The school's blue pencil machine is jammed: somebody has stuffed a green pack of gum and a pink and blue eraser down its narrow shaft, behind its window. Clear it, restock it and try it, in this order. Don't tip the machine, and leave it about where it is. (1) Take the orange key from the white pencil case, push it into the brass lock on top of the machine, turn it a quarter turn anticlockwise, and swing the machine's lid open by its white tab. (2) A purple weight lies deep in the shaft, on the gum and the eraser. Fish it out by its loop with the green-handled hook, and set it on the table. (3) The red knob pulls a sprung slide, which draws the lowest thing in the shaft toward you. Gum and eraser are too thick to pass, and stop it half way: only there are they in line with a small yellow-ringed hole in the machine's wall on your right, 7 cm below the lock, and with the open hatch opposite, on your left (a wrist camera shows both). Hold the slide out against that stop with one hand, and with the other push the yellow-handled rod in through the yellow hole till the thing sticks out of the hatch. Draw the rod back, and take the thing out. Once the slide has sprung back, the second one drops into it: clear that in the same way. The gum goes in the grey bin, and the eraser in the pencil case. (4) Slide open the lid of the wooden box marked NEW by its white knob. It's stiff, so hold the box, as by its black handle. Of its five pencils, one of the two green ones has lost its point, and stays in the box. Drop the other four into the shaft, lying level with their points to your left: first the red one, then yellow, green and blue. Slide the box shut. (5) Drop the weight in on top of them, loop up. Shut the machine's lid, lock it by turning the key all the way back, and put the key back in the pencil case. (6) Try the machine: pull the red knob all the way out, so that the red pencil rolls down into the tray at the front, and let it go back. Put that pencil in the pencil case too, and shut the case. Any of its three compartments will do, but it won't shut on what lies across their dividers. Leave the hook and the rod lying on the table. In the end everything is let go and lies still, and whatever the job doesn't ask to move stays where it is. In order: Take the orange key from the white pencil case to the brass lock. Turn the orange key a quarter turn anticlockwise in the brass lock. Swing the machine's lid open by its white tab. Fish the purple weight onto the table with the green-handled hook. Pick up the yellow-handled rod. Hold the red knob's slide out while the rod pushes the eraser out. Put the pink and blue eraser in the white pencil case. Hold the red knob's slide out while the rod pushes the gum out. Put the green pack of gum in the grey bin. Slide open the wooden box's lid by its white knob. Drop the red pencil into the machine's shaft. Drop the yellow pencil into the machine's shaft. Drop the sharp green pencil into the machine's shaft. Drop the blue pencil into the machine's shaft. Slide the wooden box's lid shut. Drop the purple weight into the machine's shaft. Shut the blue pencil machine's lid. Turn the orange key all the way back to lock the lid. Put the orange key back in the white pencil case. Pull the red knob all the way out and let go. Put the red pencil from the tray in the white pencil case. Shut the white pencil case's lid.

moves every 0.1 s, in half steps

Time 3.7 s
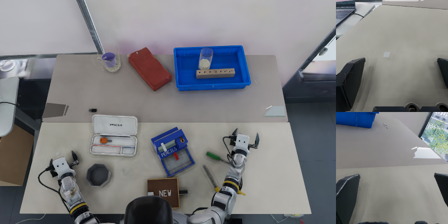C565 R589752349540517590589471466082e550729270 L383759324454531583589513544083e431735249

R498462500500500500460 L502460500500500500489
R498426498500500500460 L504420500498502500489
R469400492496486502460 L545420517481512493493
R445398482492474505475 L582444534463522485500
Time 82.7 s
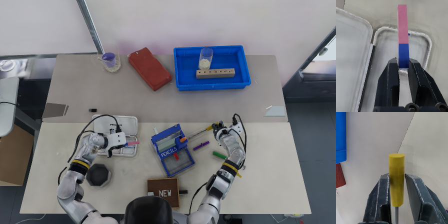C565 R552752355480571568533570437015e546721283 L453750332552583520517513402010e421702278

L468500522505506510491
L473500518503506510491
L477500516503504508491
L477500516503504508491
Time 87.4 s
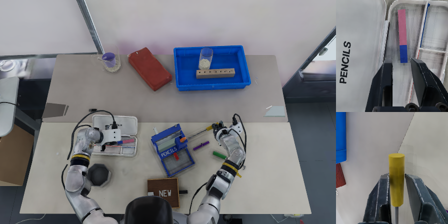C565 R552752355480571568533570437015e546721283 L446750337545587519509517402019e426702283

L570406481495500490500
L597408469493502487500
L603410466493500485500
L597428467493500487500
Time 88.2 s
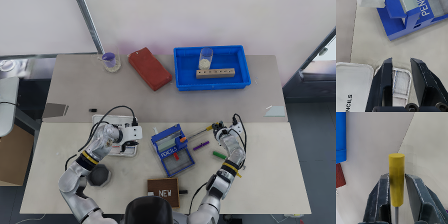C565 R552752355480571568533570437015e546721283 L472729329553584513511509401019e426692284

L564472481497498492500
L578468474497500492500
L556474482498500494500
L556480482498498494500e525508518
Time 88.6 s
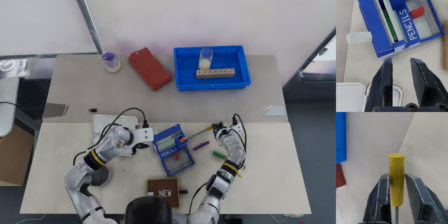C565 R552752355480571568533570437015e546721283 L483725325555583511511506401019e430691287

L566484481499498492500e533514521
L580482476497498490500
L551484486498498494500
L554494482499498492500
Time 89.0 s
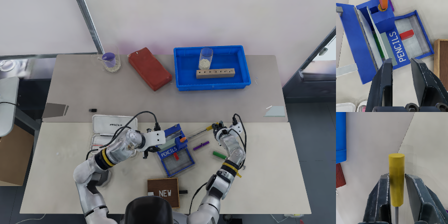C565 R552752355480571568533570437015e546721283 L494724321558581510511504401019e437694291

L561502483499498492500
L576508474497500490500
L553504484496498494500
L541506489496498494500
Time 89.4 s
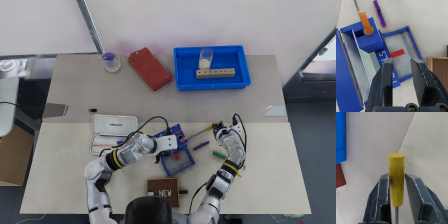C565 R552752355480571568533570437015e546721283 L505726317561579508511502401019e444697293

L537506491
L537508491
L531506490498498496500
L525504494
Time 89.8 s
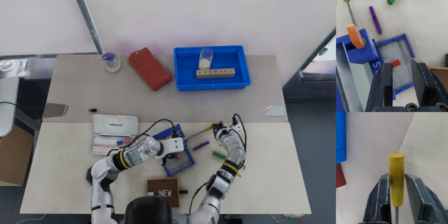C565 R552752355480571568533570437015e546721283 L511729316562578508511501401019e448700293

L520502496
L518500495498500496500
L516502495
L516502495
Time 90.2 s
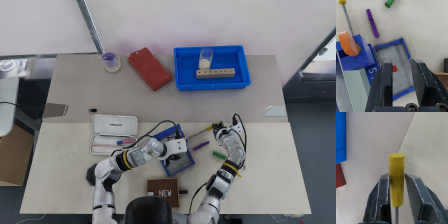C565 R552752355480571568533570437015e546721283 L514730315562578507511500401019e450701294

L518500495500500494500
L512498497
L508496499e498494502
L504494498e496490502
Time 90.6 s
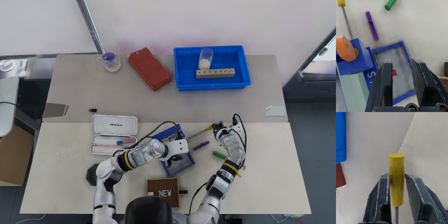C565 R552752355480571568533570437015e546721283 L516731314563577508512500401019e451702293

L504494496
L504496498
L502494502
L502494502
L502494500
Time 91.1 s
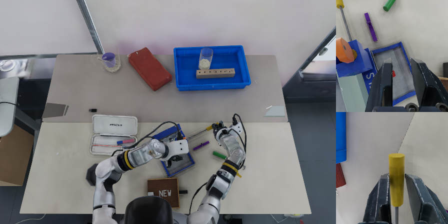C565 R552752355480571568533570437015e546721283 L516730314564577507511500401019e451701294

hold
hold
hold
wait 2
L496508502507520517507
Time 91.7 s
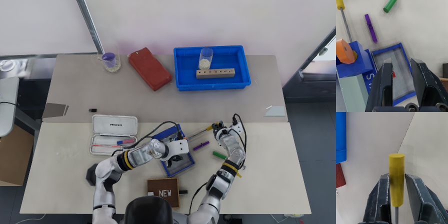C565 R552752355480571568533570437015e546721283 L516730314564577506510500400020e451700294

L492516503516540533507
L485526511525552544505
L479536510525554546500
L479536508522556548500
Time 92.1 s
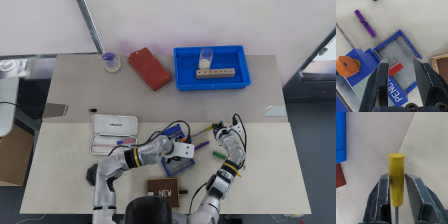C565 R552752355480571568533570437015e546721283 L515731314546589500478511403026e456690294

L481534511524558548500
L481530515524558548500
L477530516524556548500
L475526518527554546500
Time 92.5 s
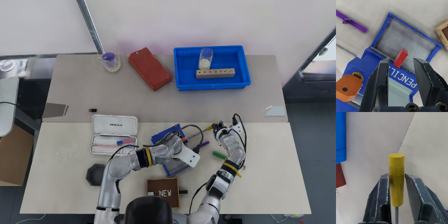C565 R552752355480571568533570437015e546721283 L513736315520598500441513420026e464685293

L475524518527554546500
L477524518527556546500
L476522520526556548500
L478538520521542538500
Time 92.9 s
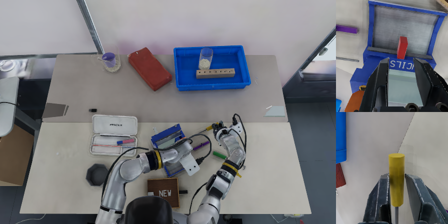C565 R552752355480571568533570437015e546721283 L511739316498599512415504447026e471685292

L480552521516528527500
L482554523509510513500
L487550519508504507500
L489542515506498504500
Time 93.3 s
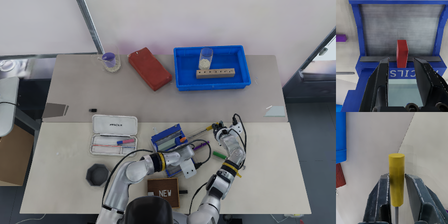C565 R552752355480571568533570437015e546721283 L510748317491598516411499455026e473689291

L491536511
L491522511
L491510513
L491504511
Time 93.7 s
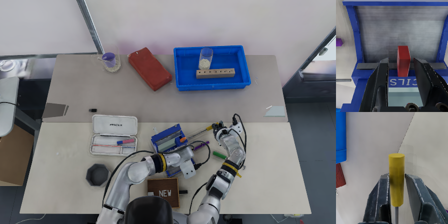C565 R552752355480571568533570437015e546721283 L509751317491598517411499455026e474691291

L493504510
L493504508
L493504508
L494504506
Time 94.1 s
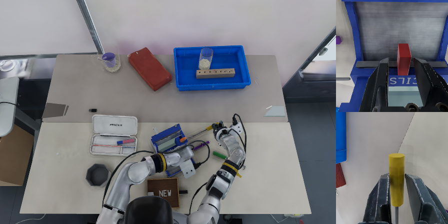C565 R552752355480571568533570437015e546721283 L509751318490598518411499454026e474691291

L496502504
hold
hold
hold
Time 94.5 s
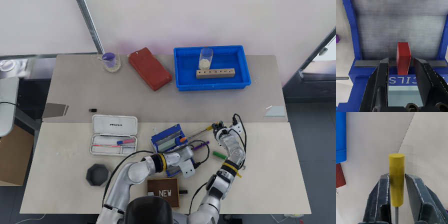C565 R552752355480571568533570437015e546721283 L508751319490598518411499454026e474692291

hold
R500500498 L500500498498502500474
R498498496 L500500500500502500474
R496496496 L500500500500500498487
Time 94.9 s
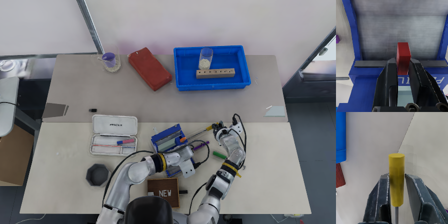C565 R552752354480571568533570437015e545721283 L509751319490598518411499454012e474692291

R496498496 L500500500500500500490
R496500498 L505500490500500500490
L507500484500500500489
R496502498 L509502481
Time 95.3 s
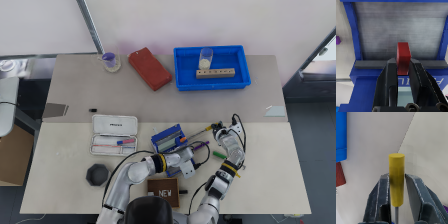C565 R551751354480571568533570437015e545722283 L509751318490598519411499455012e474691291

L511502481
R498500496 L512502479
L511502481
L511502481
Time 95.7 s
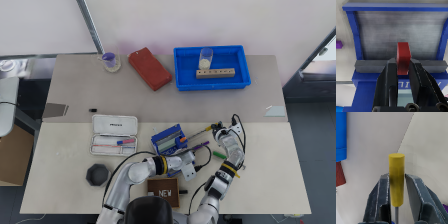C565 R551751354480571568533570437015e545722283 L510751316490598520411500454012e474691291

L511502481
L509502483
L507502486
L505502488
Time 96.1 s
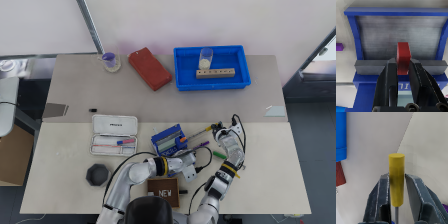C565 R551751354480571568533570437015e545722283 L510751315489597520411500454012e475691291

L505502488
L505502488
L505502490
L505502490
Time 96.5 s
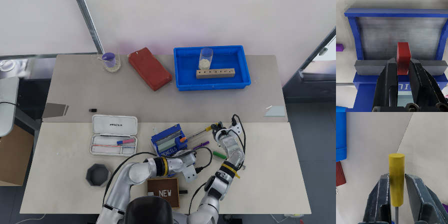C565 R551751354480571568533570437015e545722283 L511751315490597520411500454012e475691291

L505502492
L505502492
L502502494
L502502496
R498500500 L502502496
R494500498 L502502496
